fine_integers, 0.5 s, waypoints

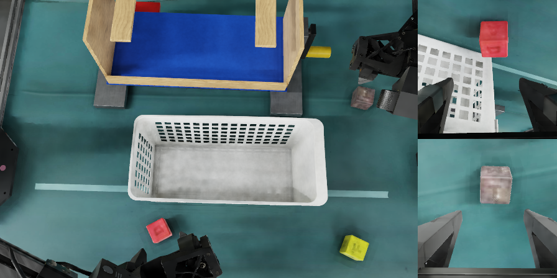R 157 -286 82, -1 0 -100, 22 97 0, 53. L -129 78 98, 44 14 -88, -41 91 -6, 57. Camera -130 2 690, 29 2 -96, 2 -100 -1
15749,-28615,8244,-3520,-31161,16,5317,-12859,7767,9847,-5779,25943,545,5720

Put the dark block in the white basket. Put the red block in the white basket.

15759,-28612,8249,-3518,-31162,5,5431,-12957,7838,7840,-6561,25414,1832,5842
